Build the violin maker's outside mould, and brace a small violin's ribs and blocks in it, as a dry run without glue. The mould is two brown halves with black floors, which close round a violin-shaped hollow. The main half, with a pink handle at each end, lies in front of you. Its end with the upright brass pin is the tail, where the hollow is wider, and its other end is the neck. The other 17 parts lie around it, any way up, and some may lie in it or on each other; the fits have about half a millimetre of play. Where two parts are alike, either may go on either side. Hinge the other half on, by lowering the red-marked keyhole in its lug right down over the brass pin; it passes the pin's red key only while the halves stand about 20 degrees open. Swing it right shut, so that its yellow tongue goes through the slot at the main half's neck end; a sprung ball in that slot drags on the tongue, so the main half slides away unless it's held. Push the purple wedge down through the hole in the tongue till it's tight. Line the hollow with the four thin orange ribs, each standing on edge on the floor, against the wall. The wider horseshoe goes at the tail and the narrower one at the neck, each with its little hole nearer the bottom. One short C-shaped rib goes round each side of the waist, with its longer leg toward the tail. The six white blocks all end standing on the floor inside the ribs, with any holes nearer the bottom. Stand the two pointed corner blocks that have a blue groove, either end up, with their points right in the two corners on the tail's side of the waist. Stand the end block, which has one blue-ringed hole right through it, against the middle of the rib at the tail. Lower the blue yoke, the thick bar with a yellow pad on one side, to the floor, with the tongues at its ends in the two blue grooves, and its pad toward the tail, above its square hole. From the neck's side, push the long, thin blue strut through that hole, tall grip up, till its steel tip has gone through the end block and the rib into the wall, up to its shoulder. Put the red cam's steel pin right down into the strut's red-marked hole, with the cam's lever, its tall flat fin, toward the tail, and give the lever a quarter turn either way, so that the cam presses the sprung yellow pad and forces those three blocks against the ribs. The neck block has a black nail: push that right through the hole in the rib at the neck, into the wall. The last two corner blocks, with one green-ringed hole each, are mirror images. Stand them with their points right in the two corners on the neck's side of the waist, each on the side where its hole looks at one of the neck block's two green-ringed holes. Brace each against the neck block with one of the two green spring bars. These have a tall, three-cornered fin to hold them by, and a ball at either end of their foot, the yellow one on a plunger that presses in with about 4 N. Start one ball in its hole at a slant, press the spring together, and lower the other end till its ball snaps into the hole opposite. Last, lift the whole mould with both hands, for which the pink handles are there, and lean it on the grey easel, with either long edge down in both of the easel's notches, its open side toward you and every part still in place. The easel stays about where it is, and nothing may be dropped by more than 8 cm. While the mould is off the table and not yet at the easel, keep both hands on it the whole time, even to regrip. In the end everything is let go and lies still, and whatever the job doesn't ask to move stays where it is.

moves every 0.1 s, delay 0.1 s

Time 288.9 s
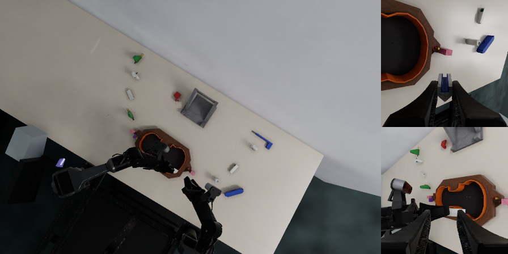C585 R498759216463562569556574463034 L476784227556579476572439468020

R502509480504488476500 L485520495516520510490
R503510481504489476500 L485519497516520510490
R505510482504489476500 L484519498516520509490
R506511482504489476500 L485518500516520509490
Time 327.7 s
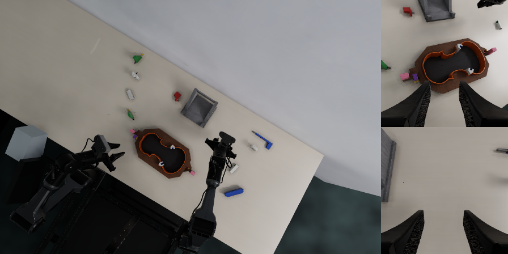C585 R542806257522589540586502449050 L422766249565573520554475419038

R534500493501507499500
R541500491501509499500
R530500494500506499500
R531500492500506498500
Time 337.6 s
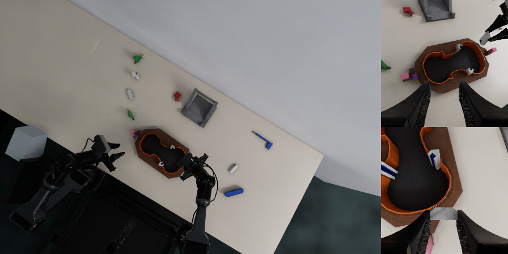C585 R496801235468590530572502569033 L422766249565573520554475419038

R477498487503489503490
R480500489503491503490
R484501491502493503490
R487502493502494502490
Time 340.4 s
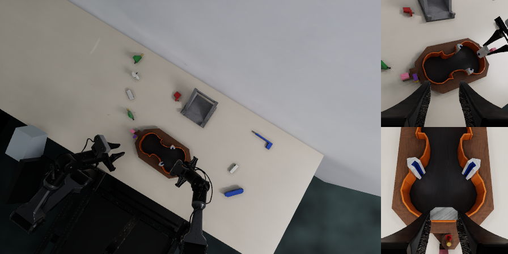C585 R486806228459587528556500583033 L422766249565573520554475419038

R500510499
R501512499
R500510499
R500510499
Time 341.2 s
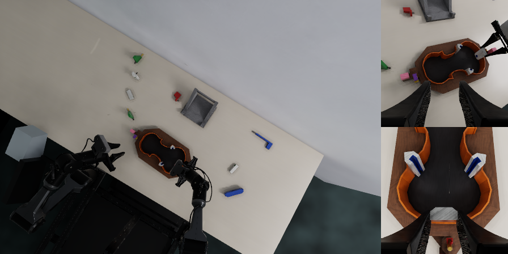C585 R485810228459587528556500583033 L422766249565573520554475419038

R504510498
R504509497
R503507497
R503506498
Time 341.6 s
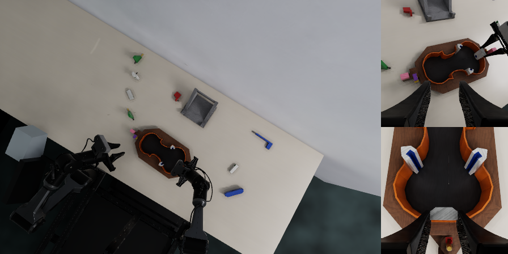C585 R486812228459587528556499583033 L422766249565573520554475419038

R502505498
R501505499
R500505499
R499505499
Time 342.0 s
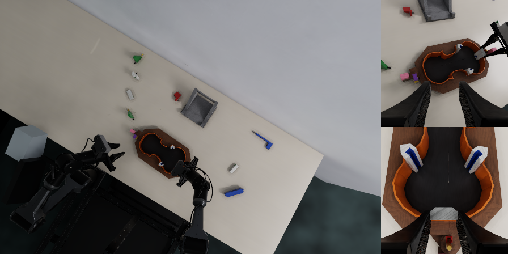C585 R487813228459587528556499583033 L422766249565573520554475419038

R499505498
R499504498
R499504498
R499504498
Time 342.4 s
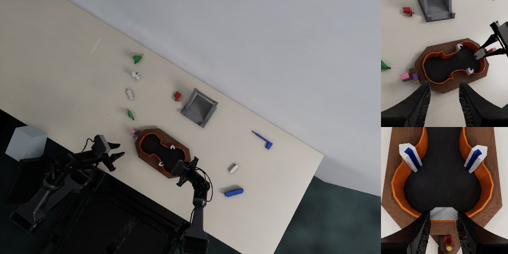C585 R487813228459587529556499583033 L422766249565573520554475419038

R499504498
R498504498
R498504498
R499504498
R500503498
R501503497
R500503497
R500503497
R500503498
R501503498
R501504498
R500504498
R501504498
R501504498
R501504498
R501504498
R501504498
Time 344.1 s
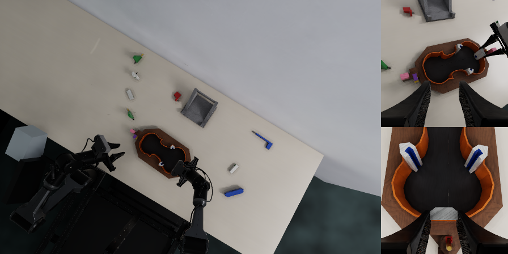C585 R487813228459587529556499583033 L422766249565573520554475419038

R500503498
R500502498
hold
hold
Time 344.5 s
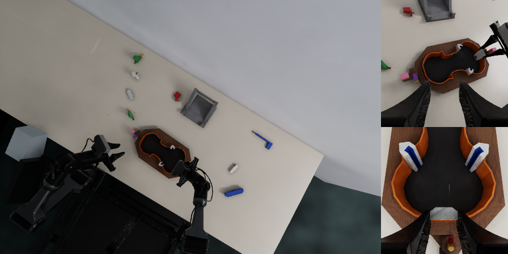C585 R487814228458586528557500582033 L422766249565573520554475419038

hold
R500500500
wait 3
R500500500500500500519
R500500500500500500519
R500500500500500500517
hold
hold
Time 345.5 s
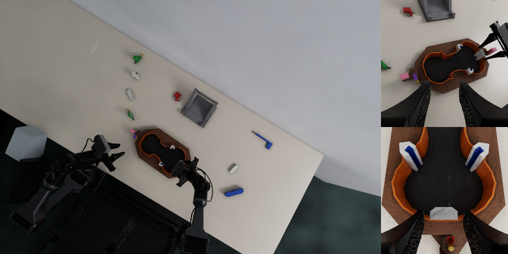C585 R487814228458586528557500582050 L422766249565573520554475419038

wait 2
R501498499
R502496499
R504492498
R504488496
R506482494
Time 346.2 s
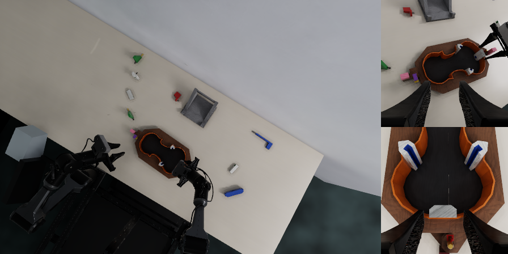C585 R487813227458586528557501582050 L422766249565573520554475419038

R507478494
R507480495
R506482497
R504487499
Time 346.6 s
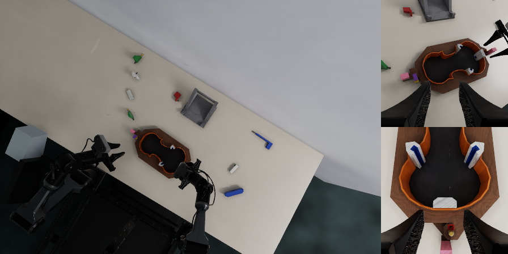C585 R490809225458586528557501582050 L422766249565573520554475419038

R502490500
R501493501
R500493501
R500493501
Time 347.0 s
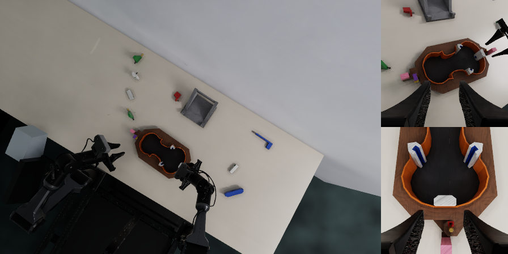C585 R490808225458586527557502582050 L422766249565573520554475419038

R501493501
R500494501
R500494501
R503488499500502500500
R506483497499504500500
R512469493499510499500
R517458491498515498500
R521452488498520498500
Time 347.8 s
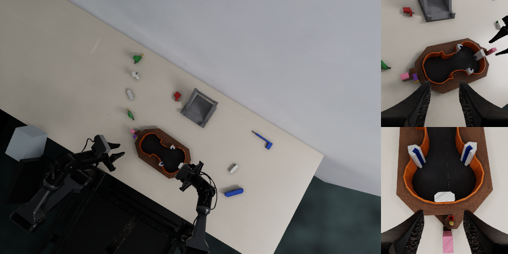C585 R492803223460587529563503578050 L422766249565573520554475419038

R523452485497522497500
R524457482497524497489
R525461481497524497489
R525465481498524497493
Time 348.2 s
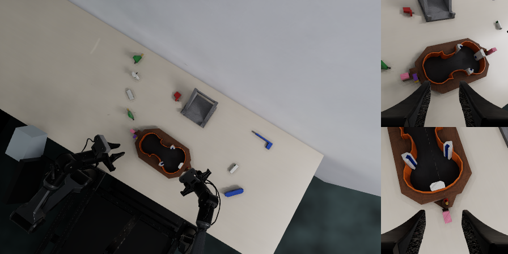C585 R500789218470589534580503560044 L422766249565573520554475419038

R525467482498524497500
R525470482498525497500
R525473482499525498500
R526476482499525498500
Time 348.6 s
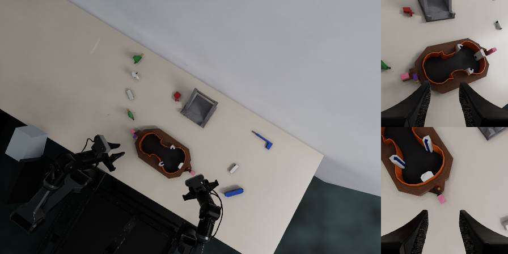C585 R507780212482591537593503537040 L422766249565573520554475419038

R526478482500525498500
R526481483500525498500
R526483483500525498500
R527486484500525498500
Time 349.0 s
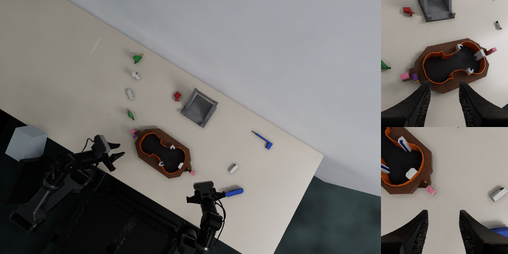C585 R515775206494592539599503510040 L422766249565573520554475419038

R527488485500525498500
R528491487500525498500
R529494488500525498500
R530497489500525499500
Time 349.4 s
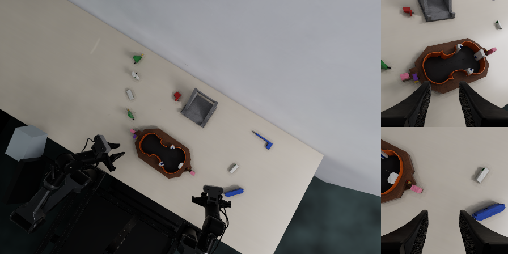C585 R523774201504593537598502483040 L422766249565573520554475419038

R531500490500525499500
R531504492500525498500
R532508494500525498500
R533514495499525498500
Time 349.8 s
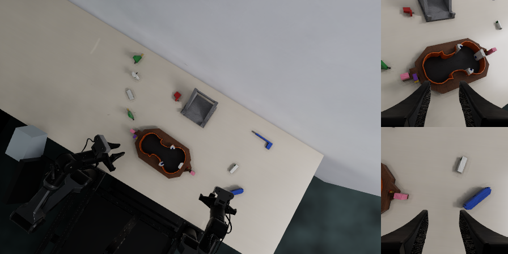C585 R532775198514593533590502457040 L422766249565573520554475419038

R534518495499525499500
R535522496500525499500
R535524496500525498500
R534528496500524498500
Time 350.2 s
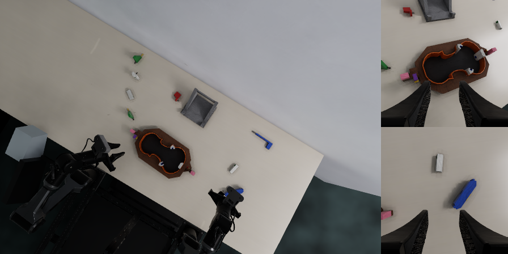C585 R542781195522594526575501433040 L422766249565573520554475419038

R533530496500524498500
R524521498501516498500
R522523499501515498500
R523527498501516498500
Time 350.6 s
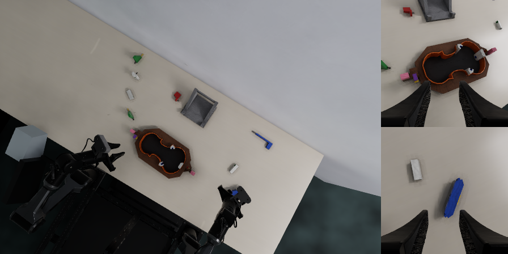C585 R550791193527594518556500417040 L422766249565573520554475419038

R521525498501515498500
R519526498501514498500
R517524499502512498500
R515524499502511498500
